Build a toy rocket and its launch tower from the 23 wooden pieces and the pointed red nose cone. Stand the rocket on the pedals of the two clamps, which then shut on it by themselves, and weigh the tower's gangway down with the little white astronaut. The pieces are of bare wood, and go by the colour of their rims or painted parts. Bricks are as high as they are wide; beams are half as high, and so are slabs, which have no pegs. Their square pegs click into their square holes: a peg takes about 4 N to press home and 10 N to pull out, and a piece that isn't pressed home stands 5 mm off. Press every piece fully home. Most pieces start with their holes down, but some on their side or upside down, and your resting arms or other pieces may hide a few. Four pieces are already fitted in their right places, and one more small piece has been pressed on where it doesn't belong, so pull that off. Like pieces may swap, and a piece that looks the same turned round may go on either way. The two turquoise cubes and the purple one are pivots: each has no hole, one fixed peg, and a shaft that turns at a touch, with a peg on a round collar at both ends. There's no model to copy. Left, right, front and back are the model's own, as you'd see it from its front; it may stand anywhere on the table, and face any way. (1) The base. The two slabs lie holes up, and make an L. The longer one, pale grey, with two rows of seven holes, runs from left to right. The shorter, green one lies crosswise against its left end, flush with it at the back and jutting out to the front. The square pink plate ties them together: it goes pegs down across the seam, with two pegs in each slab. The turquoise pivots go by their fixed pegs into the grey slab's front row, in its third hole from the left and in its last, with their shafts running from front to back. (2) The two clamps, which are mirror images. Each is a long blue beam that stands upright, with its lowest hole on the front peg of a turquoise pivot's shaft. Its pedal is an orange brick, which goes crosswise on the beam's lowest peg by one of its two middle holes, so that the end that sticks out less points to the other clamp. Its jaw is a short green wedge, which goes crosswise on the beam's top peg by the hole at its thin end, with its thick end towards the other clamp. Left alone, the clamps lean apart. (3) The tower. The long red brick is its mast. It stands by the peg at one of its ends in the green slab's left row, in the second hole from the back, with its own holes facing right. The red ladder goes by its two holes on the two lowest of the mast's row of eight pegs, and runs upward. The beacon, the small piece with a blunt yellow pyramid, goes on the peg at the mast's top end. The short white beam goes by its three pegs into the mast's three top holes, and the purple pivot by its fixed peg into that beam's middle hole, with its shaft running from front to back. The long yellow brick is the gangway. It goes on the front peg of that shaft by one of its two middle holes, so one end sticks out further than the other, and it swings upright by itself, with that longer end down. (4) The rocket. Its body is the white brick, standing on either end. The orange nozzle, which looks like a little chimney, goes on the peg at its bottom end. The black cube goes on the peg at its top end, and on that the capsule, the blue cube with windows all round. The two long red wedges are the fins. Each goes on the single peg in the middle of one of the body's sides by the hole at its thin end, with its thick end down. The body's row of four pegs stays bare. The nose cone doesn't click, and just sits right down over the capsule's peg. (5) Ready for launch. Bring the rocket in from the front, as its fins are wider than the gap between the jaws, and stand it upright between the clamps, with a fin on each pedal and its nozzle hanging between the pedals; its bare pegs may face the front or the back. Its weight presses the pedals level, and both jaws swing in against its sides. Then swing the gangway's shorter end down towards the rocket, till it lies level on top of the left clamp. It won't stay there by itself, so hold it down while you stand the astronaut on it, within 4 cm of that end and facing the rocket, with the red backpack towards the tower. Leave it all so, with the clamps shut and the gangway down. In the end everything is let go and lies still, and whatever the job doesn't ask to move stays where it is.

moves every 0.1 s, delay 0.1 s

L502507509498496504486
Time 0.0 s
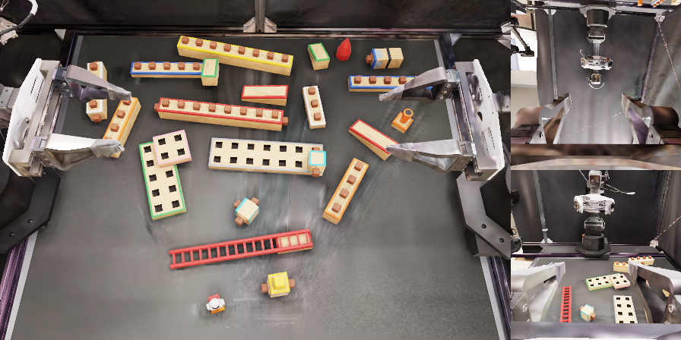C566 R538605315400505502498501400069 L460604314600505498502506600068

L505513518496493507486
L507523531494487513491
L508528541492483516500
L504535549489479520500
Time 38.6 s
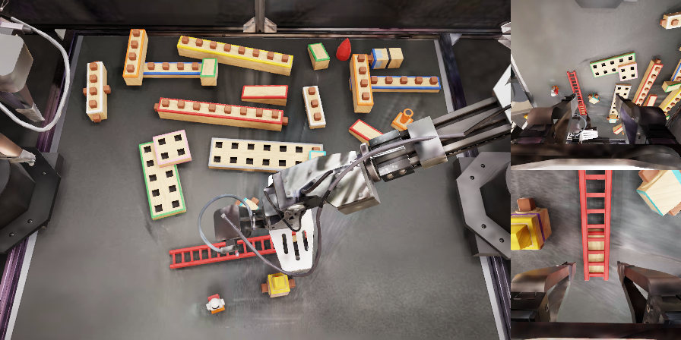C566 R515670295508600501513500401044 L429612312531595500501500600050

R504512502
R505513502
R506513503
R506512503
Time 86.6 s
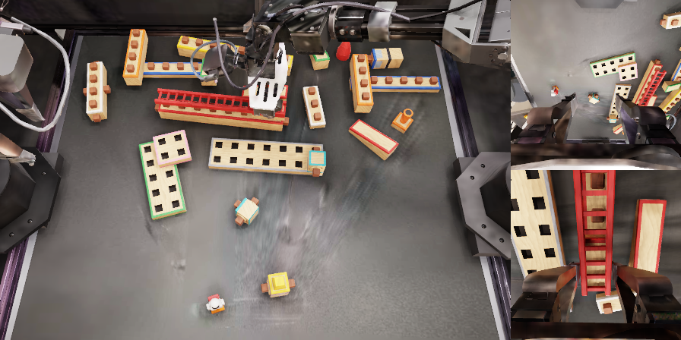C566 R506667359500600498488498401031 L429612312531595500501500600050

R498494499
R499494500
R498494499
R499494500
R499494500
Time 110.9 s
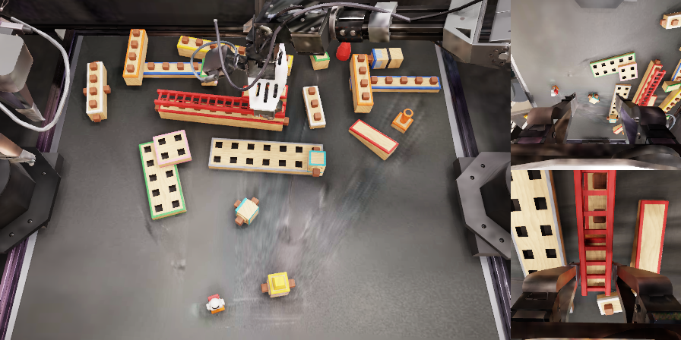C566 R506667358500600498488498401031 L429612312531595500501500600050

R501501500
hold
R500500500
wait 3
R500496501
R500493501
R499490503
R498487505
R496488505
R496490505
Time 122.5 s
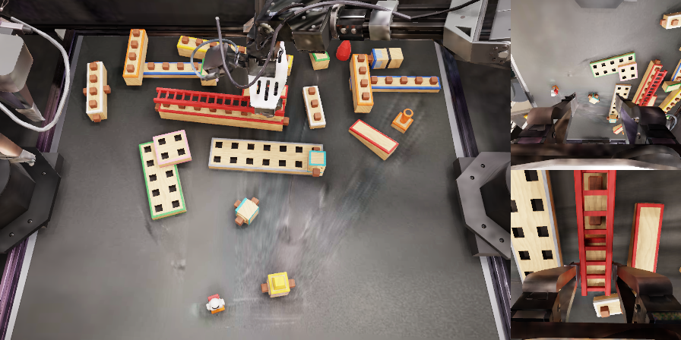C566 R506667359498600498489498401031 L429612312531595500501500600050

R499495498
R498494498
R498494497
R498495497
R499494499
R499495499
R498495498
R498497499
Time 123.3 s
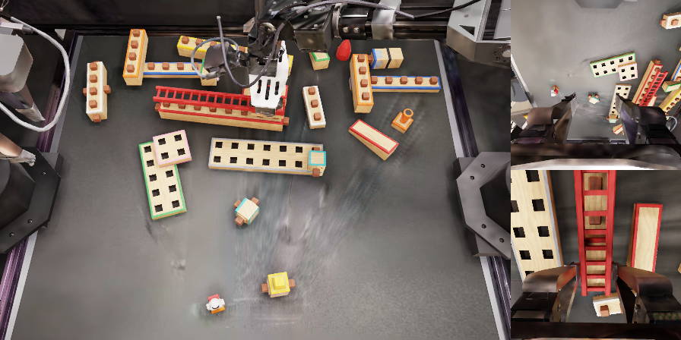C566 R506666360497600499489498401031 L429612312531595500501500600050

R499498499
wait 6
R500500498
R500501497
R500502497
R501504498
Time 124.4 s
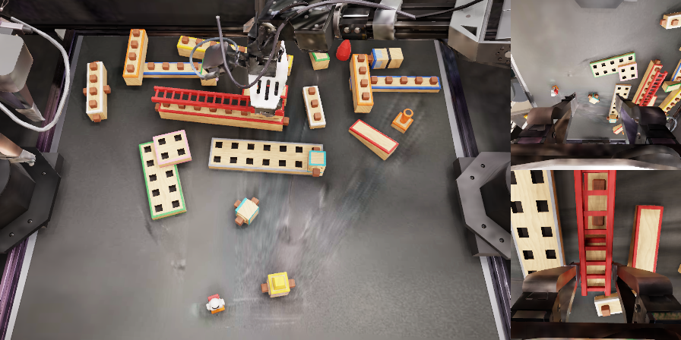C566 R505666359497600499490498401031 L429612312531595500501500600050

R502504499
R501504499
R502504499
R501504500
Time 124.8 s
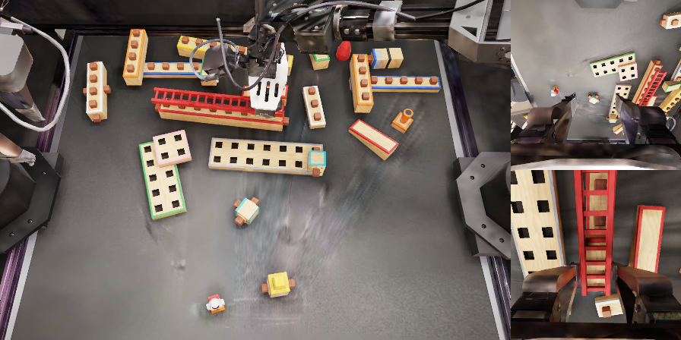C566 R505666358496600499490498400031 L429612312531595500501500600050

R502505500
R501503500
R501505499
R502505499
R501505499
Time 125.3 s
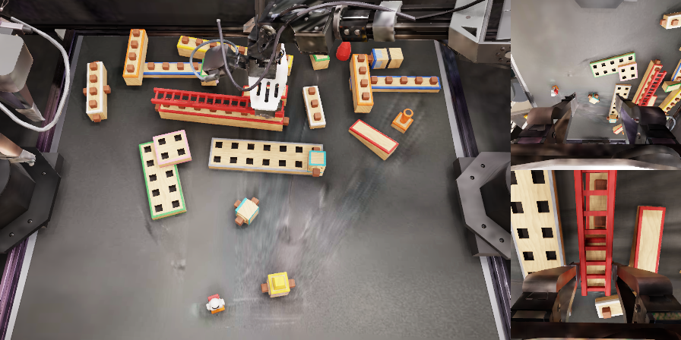C566 R505667358496600499490499400031 L429612312531595500501500600050

R501504500
R501505499
R501504500
R502505500
R501505500
R501505500
R500505499
R501506500
R502507500
R500500500
R500500500500500500490
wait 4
R500497500
R500493500
R502491502500501497490
R501488504500503496490
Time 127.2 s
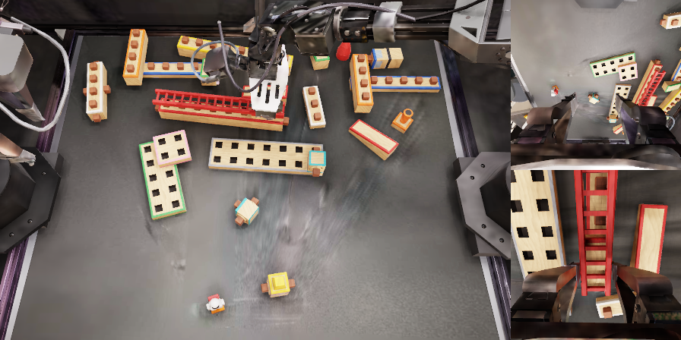C566 R506667358497600498490498401031 L429612312531595500501500600050

R500490504500503497490
R498496504
R498503503
R498505503
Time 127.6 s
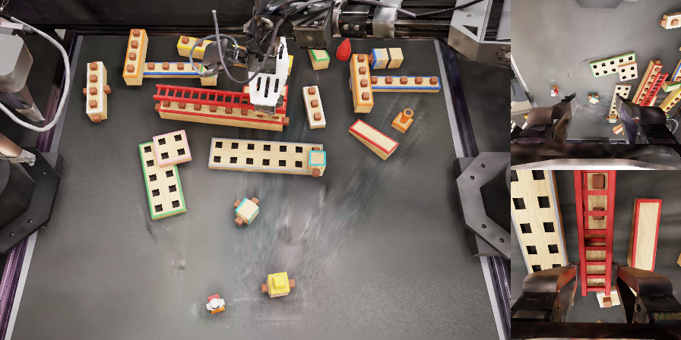C566 R506663358500600498488498401031 L429612312531595500501500600050

R499508502
R498508502
R499508502
R500508502
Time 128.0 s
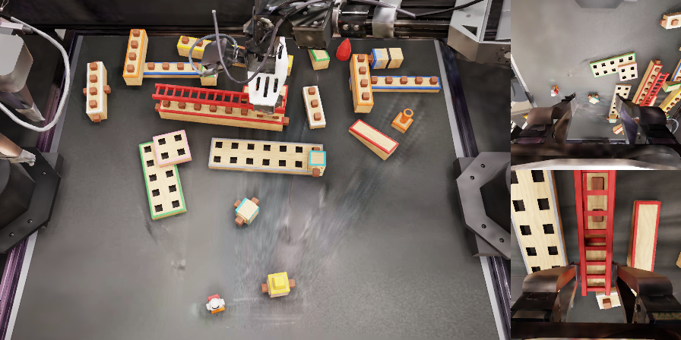C566 R506664359499600499488499401031 L429612312531595500501500600050

R500506502
R500506501
R500504502
R499503502
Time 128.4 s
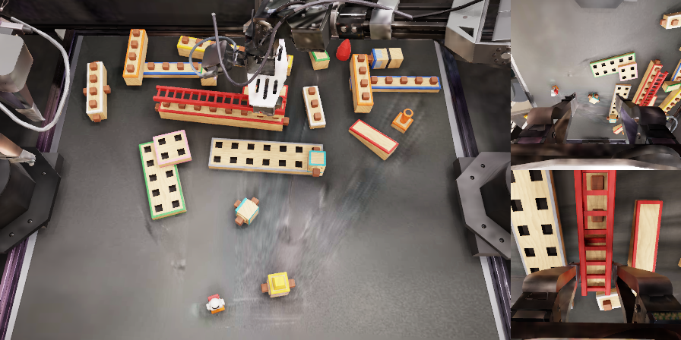C566 R506665359500600498487498401031 L429612312531595500501500600050

R499500502
hold
hold
hold
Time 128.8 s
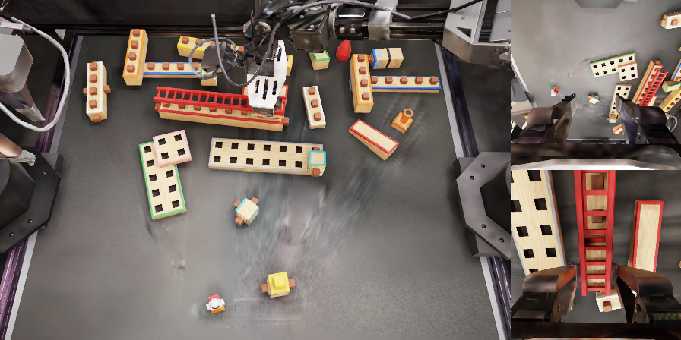C566 R506665359501600498487498401031 L429612312531595500501500600050

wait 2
R500500501
R501501502
R502502501
R502503500
R502504500
R502504500
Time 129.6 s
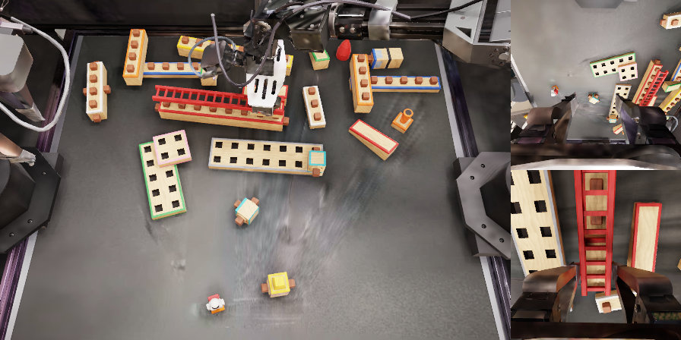C566 R505665359500600499487499401031 L429612312531595500501500600050

R503504500
R503505499
R503506500
R504506499
R504506499
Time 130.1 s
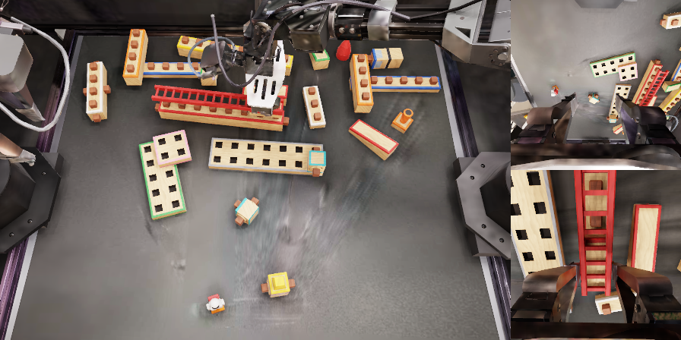C566 R505666359499600499487499401031 L429612312531595500501500600050

R504506499
R504506499
R505506500
R505506499
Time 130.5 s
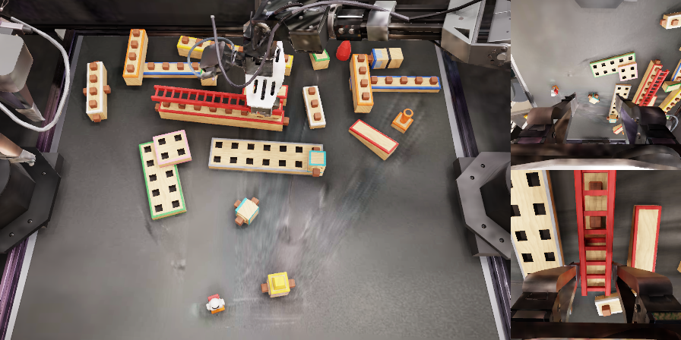C566 R505666359499600499487499401031 L429612312531595500501500600050

R504505499
R503504500
R502503500
R501502501
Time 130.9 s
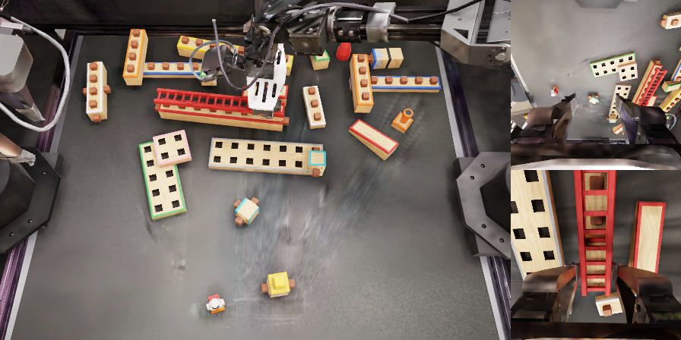C566 R506667359500600499487499401031 L429612312531595500501500600050

R501502501
hold
hold
R500502500
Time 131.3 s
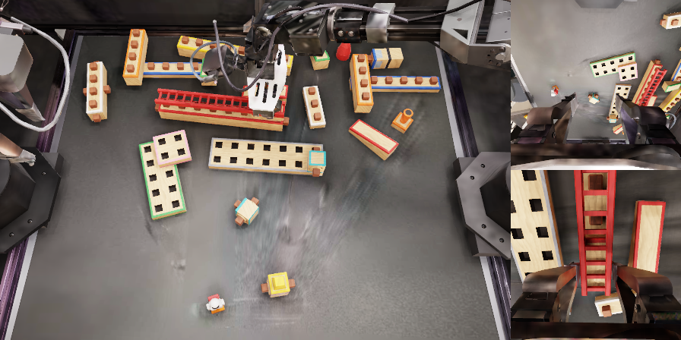C566 R506668359500600499487499401031 L429612312531595500501500600050

hold
R500502500
R500502500
hold
hold
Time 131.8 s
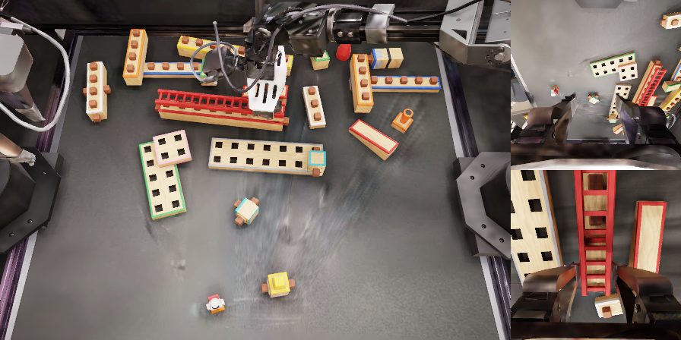C566 R506669359500600499487499401031 L429612312531595500501500600050

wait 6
R501503499499499500490
R501506499
R502508499498500499490
R504510498
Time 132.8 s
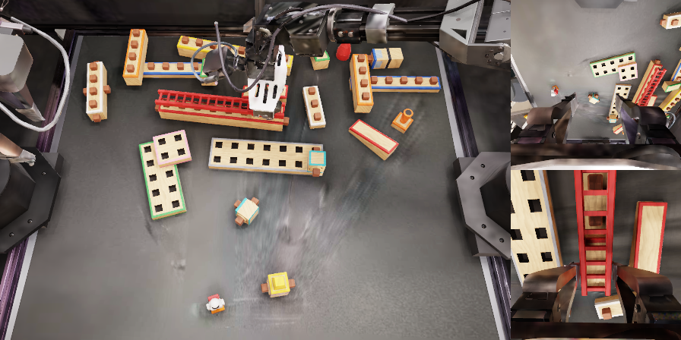C566 R506669359500600498487498401031 L429612312531595500501500600050

R505513498499500497490
R504513498499499497490
R505515497499499497490
R500500500500500500490
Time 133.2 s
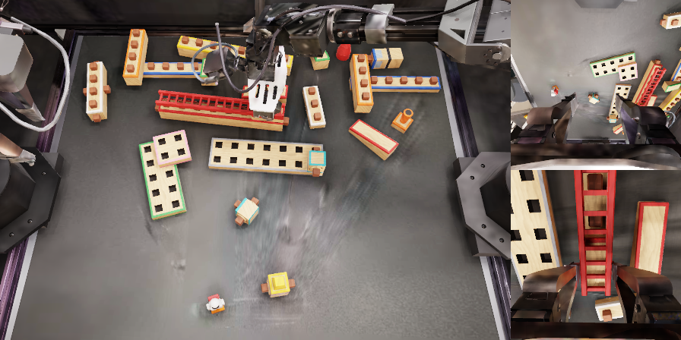C566 R506670359500600497487497401031 L429612312531595500501500600050

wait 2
R501500499
R501499499
R500497500
R501497499
R500498500
R500497500
R500496500
R500497500
R500497500
R500497500
R500497500
R500497500
R500497500
R500497500
R500497500
hold
R500497500
R500497500
hold
R501501500
R501503500500499499490
R501503500
R502506498500500497490
R502509498500501496490
R503509498500500496490
R504512498501500498490
R505514497501499499490
R505513497
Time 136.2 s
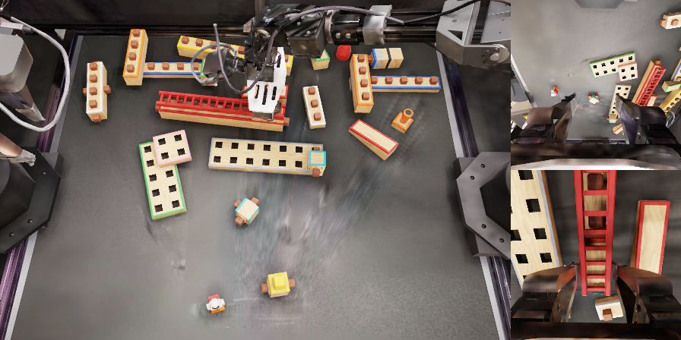C566 R506670359501600498487498401031 L429612312531595500501500600050

R506515497498500499490
R507517497496500497490
R507519497496500495490
R509522496497499492490
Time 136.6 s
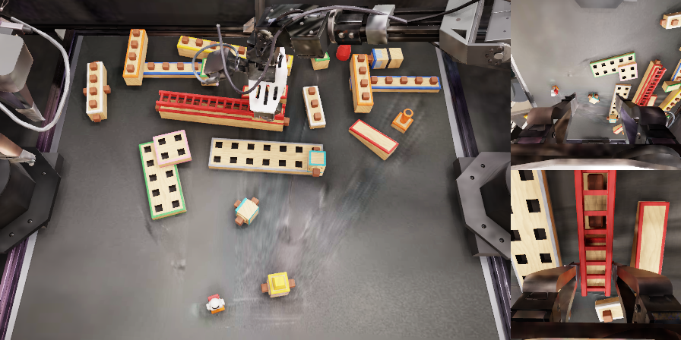C566 R506670359499600498487497401031 L429612312531595500501500600050

R509523496499500493490
R500500500500500500490
hold
R501501499
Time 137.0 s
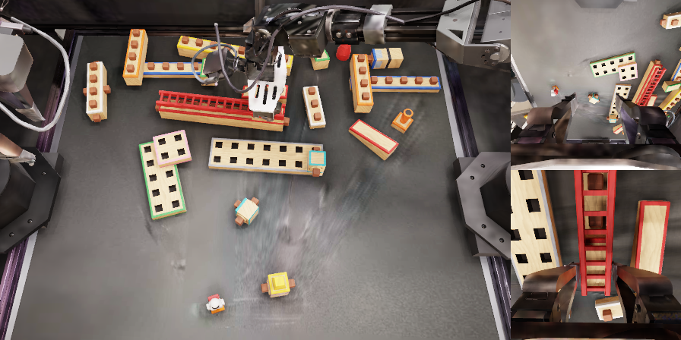C566 R506670359501600497487497401031 L429612312531595500501500600050

R501501499
R501500500
hold
R501500500
R501499500
hold
R500498500
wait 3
R498498500
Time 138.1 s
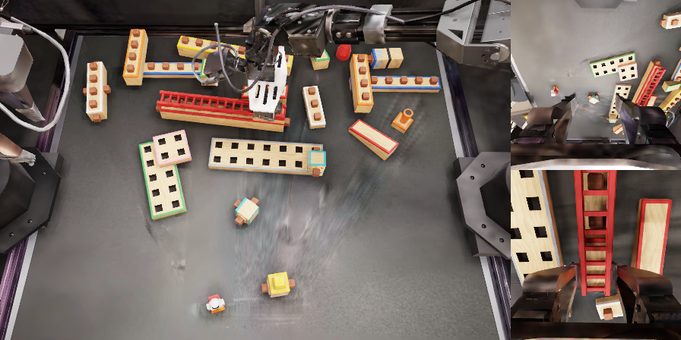C566 R506670359501600496487497401031 L429612312531595500501500600050

R499499501
hold
R498498501
R499499501
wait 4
R499500500501500501524
R499499500501500501524
R500500500500500500520
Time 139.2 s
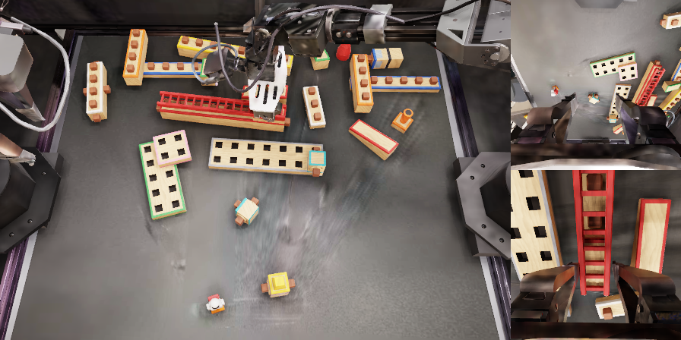C566 R506670359501600497487497401042 L429612312531595500501500600050

hold
hold
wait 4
R500488500
R500477501
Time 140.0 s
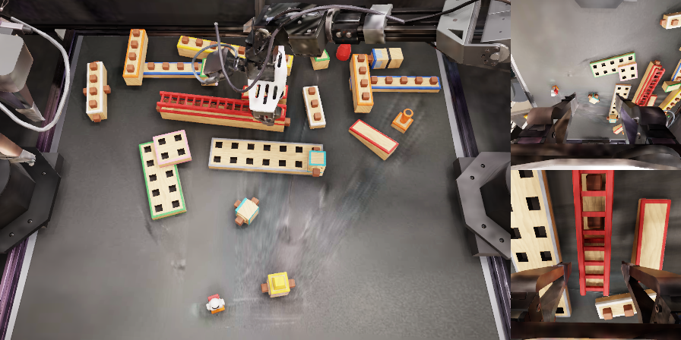C566 R507670359502600496487497401054 L429612312531595500501500600050

R502468510502490502500
R505463519504481504500
R511471530506471504500
R515480537508466504500
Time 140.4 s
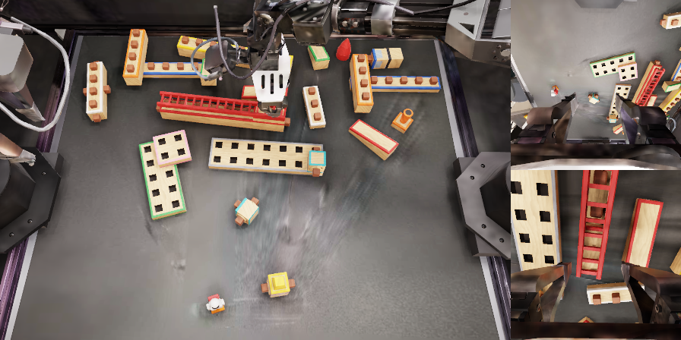C566 R508663362502600498505498400054 L429612312531595500501500600050

R519487539508463502500
R521490537508463501500
R523492536508463499500
R524492535509463499500
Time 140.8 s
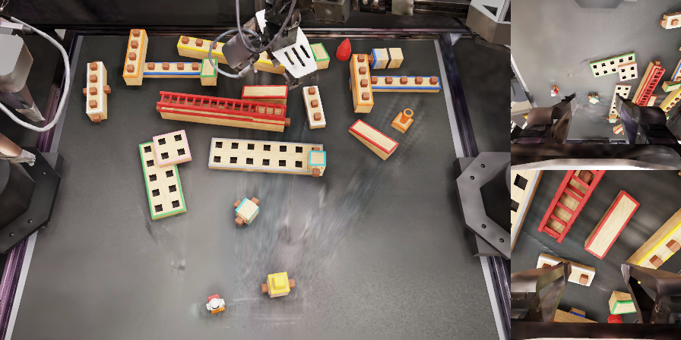C566 R514659374498600506551506414054 L429612312531595500501500600050

R525500532509462497500
R525506532509462496500
R526512530508463495500
R527514530508463494500
